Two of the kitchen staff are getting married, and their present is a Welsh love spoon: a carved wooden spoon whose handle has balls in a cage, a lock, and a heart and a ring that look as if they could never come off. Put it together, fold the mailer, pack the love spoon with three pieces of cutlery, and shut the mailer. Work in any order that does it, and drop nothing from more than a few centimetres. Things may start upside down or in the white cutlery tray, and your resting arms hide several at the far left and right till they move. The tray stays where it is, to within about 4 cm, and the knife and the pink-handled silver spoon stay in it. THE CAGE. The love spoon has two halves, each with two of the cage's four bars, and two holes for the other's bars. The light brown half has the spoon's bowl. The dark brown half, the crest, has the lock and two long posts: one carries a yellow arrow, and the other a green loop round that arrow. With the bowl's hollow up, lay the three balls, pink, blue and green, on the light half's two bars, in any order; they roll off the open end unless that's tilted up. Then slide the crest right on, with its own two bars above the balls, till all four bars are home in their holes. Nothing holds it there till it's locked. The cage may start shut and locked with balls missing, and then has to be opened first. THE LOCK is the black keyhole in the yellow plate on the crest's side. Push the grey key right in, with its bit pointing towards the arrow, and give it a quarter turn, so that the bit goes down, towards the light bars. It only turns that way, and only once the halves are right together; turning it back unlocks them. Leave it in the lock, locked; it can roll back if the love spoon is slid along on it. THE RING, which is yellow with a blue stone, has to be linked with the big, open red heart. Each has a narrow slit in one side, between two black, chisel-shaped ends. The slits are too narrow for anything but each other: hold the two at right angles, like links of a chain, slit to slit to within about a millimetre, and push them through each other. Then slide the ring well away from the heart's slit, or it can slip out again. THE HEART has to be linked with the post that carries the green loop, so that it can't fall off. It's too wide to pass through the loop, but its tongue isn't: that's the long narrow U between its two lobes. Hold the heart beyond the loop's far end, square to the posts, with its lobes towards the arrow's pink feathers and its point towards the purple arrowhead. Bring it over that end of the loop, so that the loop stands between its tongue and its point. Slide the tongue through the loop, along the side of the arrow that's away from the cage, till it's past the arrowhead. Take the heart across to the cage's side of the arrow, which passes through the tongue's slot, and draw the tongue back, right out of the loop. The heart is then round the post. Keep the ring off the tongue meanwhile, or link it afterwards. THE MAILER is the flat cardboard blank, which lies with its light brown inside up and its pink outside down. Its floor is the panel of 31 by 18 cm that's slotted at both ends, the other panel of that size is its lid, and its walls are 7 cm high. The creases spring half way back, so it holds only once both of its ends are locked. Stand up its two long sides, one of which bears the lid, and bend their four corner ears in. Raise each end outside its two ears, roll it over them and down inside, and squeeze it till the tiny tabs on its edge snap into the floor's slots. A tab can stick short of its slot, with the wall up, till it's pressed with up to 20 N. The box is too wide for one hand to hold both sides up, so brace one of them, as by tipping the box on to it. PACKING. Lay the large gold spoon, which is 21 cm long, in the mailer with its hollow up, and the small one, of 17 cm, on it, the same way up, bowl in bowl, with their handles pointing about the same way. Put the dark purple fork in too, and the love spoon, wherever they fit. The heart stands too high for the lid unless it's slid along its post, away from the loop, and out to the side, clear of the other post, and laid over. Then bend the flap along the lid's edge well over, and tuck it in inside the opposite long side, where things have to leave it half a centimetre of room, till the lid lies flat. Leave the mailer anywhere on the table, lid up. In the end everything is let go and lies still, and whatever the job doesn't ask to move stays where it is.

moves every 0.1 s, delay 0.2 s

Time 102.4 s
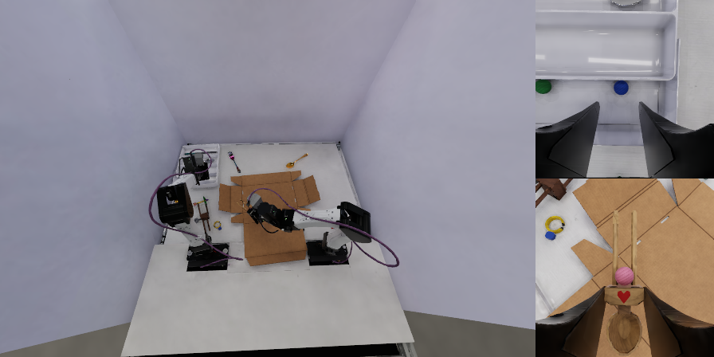C557 R481710337431549553559496581040 L403725402493569572600500510044

L500513509
L501508509
L501506508
L501504507
L501505506
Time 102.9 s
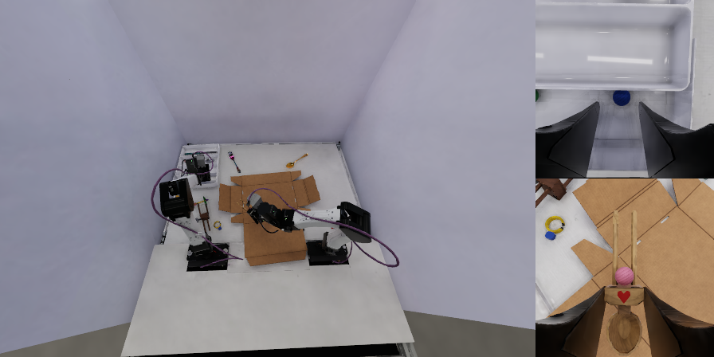C557 R481710337431549553559496581040 L403732404493570571600500510044

L501506506
L501506506
L500505505
L500501504
L501499504
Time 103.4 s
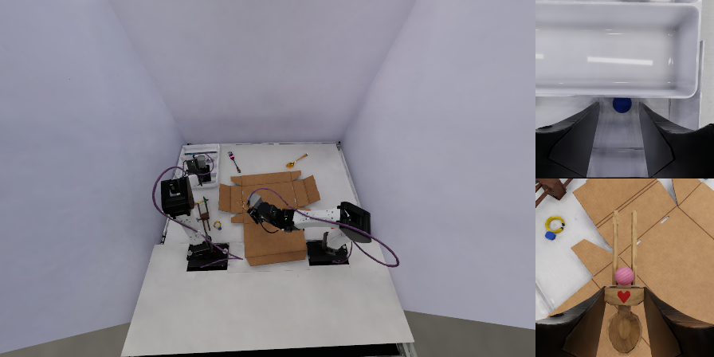C557 R481710337431549553559496581040 L403735405493570571600500510044

L501498503
L501498503
L501498502
L501499502
L501499502
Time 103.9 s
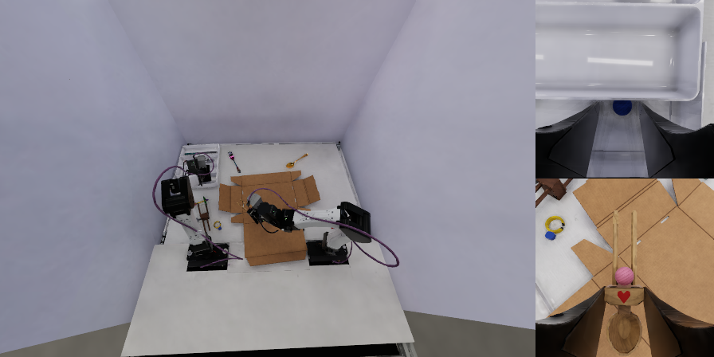C557 R481710337431549553559496581040 L403736406493570571600500510044

L501499502
L502499502
L502499502
L501499502
L501499502
L501499502
L500499502
L500498502
L500498502
L500498502
L500498502
L500498502
L500498502
L500498502
L500498502
L500498502
L500498502
L500498502
L499498502
L499498502
L499498501
L499498501
L499498502500499500460
L499498501500499500460
L499498501500499500467
L500498501500500500480
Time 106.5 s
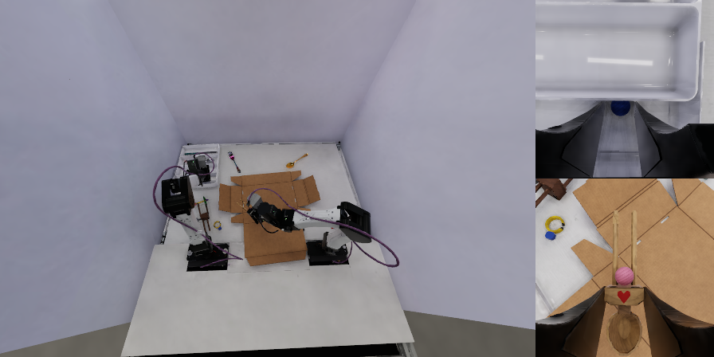C557 R481710337431549553559496581040 L403736406493570571600500510027

L500498501500500499480
L500498501500500499480
L499498501
L499498501
L499498501
L499498501
hold
L499499501
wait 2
L499482496
L499464493
L502449487
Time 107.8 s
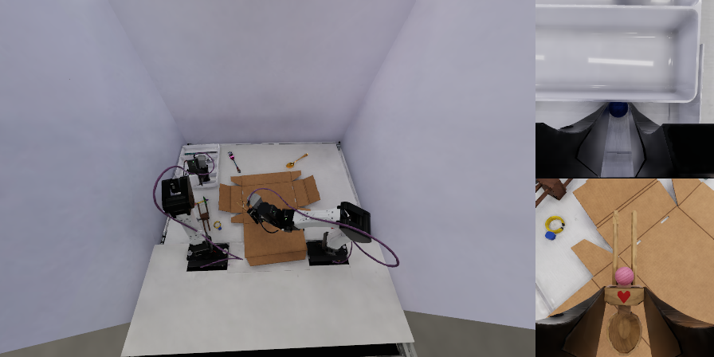C557 R481710337431549553559496581040 L403735406493570571600500510021

L505435483500499500490
L515444475498497500490
L524462468493494500490
L533482459488493499490
L525495464488494499490
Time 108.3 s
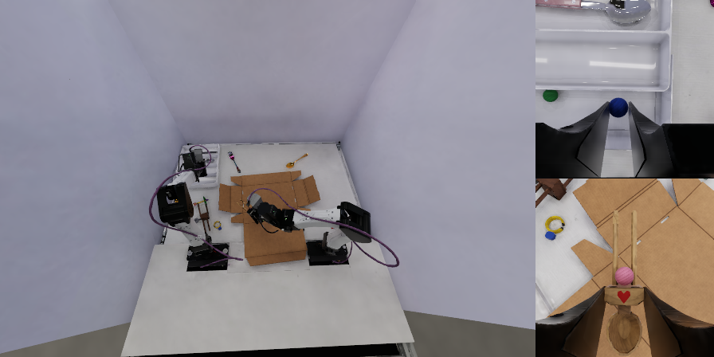C557 R481710337431549553559496581040 L404718404491568573599501511021

L522495463489492499490
L520492462489490500490
L525489458489489501490
L522490465491492501490
L521489465491491501490
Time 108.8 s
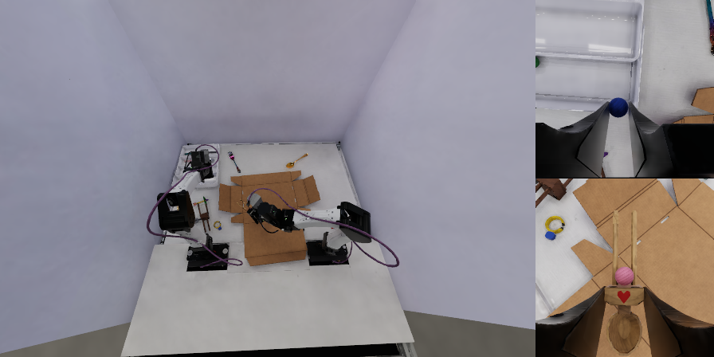C557 R481710337431549553559496581040 L416714395489576564599502515021

L518488465491489501490
L523486461490488501490
L518486467492491501490
L518486465492490501490
L516487462491489501490
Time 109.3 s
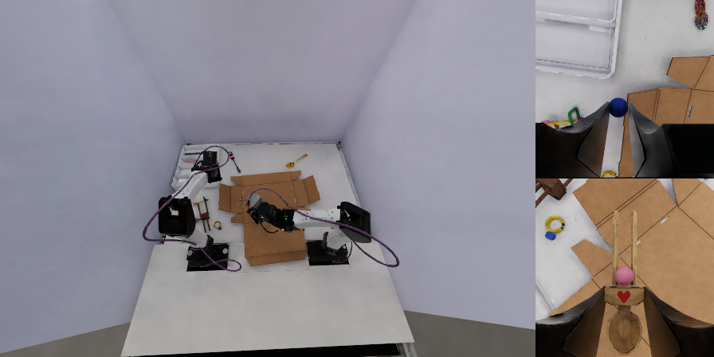C557 R481710337431549553559496581040 L429711385485582556598504521021

L521486458489488502490
L517488464491491502490
L516487463491490502490
L514489460490489503490
L519487457489488503490
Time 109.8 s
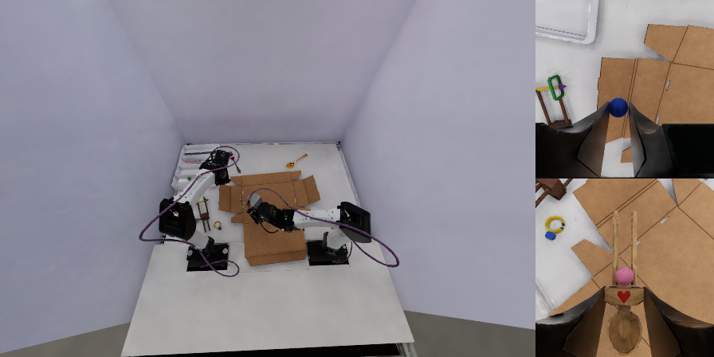C557 R481710337431549553559496581040 L441706377483586548596505526021

L514490464491491503490
L512493463489490504490
L508497463488489505490
L510496463488489505490
L510496465489491505490
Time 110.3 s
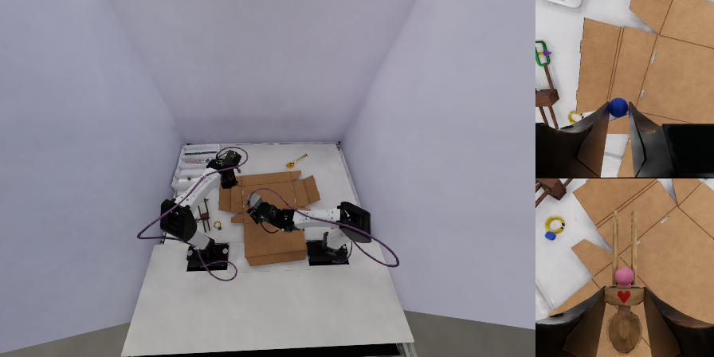C557 R481710337431549553559496581040 L451701368481589541594505533021

L502498469490492506490
L497502474491493506490
L495507477492494506490
L495508480493495506490
L495508482494496505490
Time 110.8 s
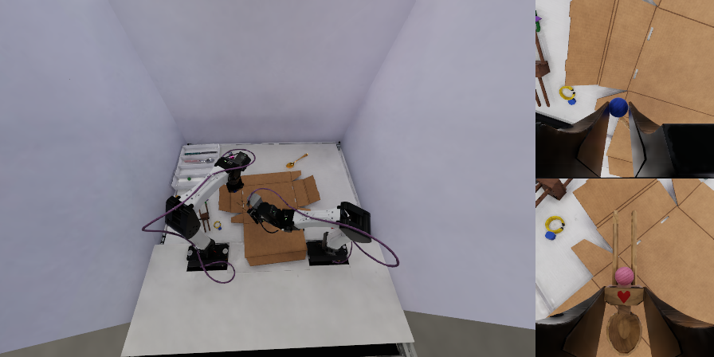C557 R481710337431549553559496581040 L458700361478592532592508539021

L495508483494496505490
L495508483494497505490
L495510482493497506490
L494510483493497506490
L491508484494498506490
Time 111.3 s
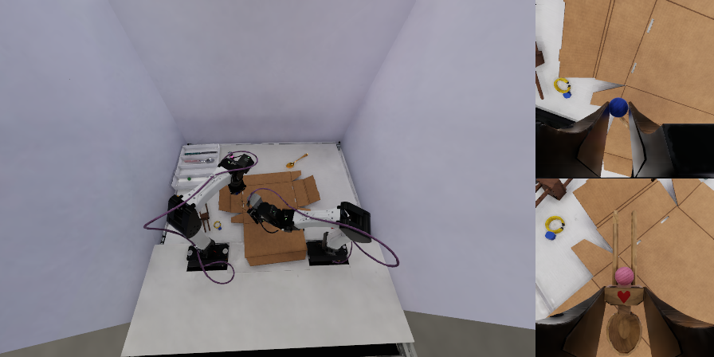C557 R481710337431549553559496581040 L461701359478593530590508542021

L489506486494498506490
L488505486495499505490
L488504486495499505490
L488504487495499505490
L488504487495499505490
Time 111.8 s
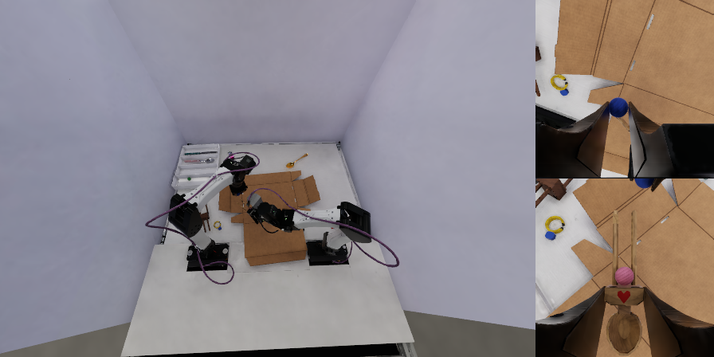C557 R481710337431549553559496581040 L462702358477593529590509543021

L488504487495499506490
L488504487495499506490
L488504487495499506490
L488504487495499506490
L488504487495499506490
L489504488495500505490
L489504490496500505490
L490504490496500505490
L490504491496500504490
L490504491496500504490
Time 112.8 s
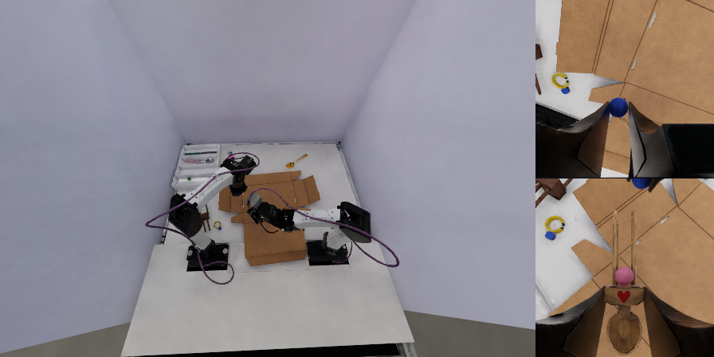C557 R481710337431549553559496581040 L462702357476593528590510543021

L490504491496500504490
L490504491496500504490
L490504491496500505490
L491504491497500504490
L492504493497500504490
L493504494498500503490
L494503496499500503490
L494503496
L494502496
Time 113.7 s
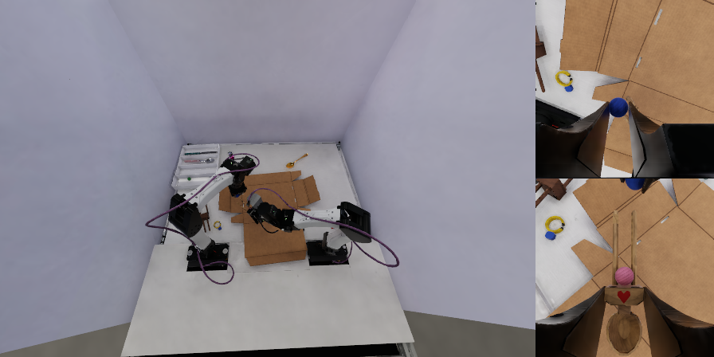C557 R481710337431549553559496581040 L461703356475593526589512543021

R499497502501501501490 L500502496498500500490
R498495504502502502490 L504501496498501498490
R498494504502502503490 L506501496498501497490
R498492506503503504490 L509501494497501496490
R497490507503503504490 L510501492497502496490
R498491508503504504490 L510501492496502496490
R498490508504504504490 L510501492496502495490
R497488509504504505490 L510501492496502495490
R497489509504504505490 L510501492496502495490
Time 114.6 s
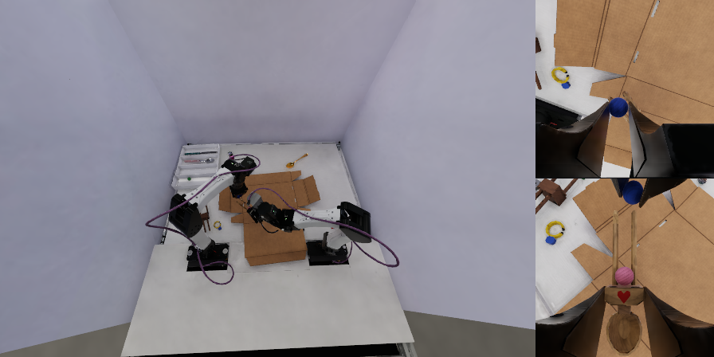C557 R480709337430547555560497580040 L463703354478595524590510542021

R498491507503503504490 L508501493497501497490
R499493506503503503490 L505500494498501498490
R500495505502503502490 L503500496
R500496504502502502490 L503500497
R500496504 L502500497
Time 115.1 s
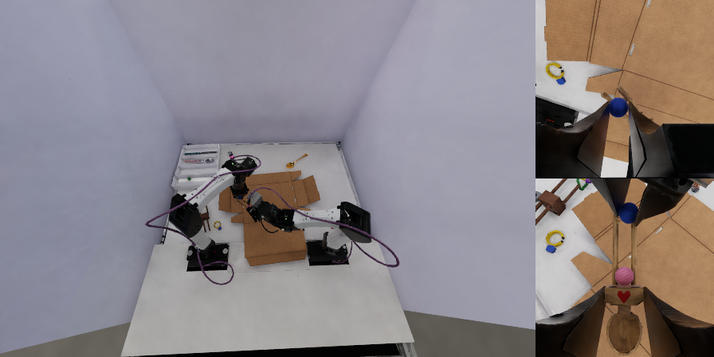C557 R480707339430543557562497578040 L465703353481596522591509540021

R500496503 L502500497
R500497503 L502500496
R500497503 L502500497
R500497503 L502500496
R500497503 L502500496
R500497503 L502500496
R501498503 L502500497
R500498503 L502500497
R501499502 L502500497
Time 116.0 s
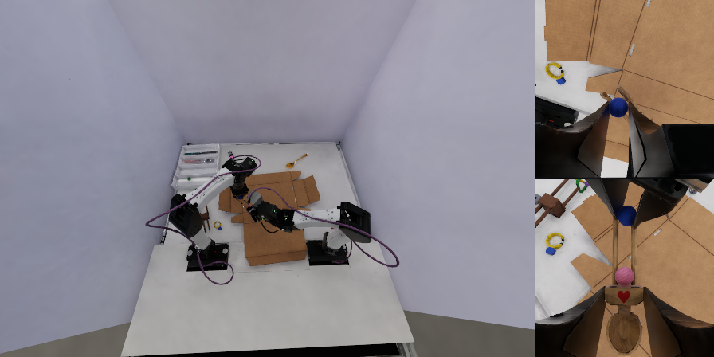C557 R479706339430542558562497578040 L465703353481596522591509540021

R501500502 L502500497
R501500502 L502500497
R502501501 L502500498
R502501501
R501501501
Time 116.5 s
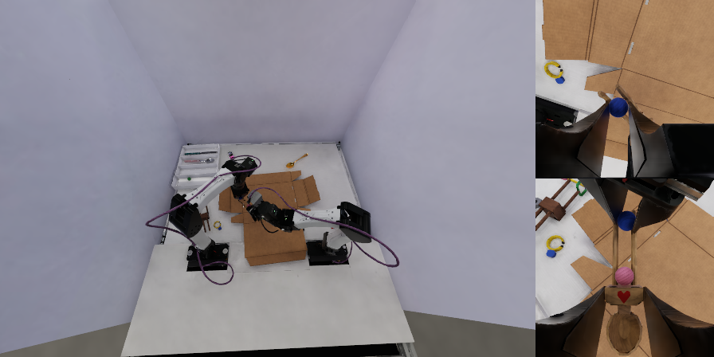C557 R479706339430541558563497578040 L465703353482596522591508540021

R502501501
R502501501
R502501501
R502501501
R501501501
R501501501
R502501501
R502501501
R501501501
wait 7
L499500500500500500514
L499500500500500500514
L500500500500500500513
hold
hold
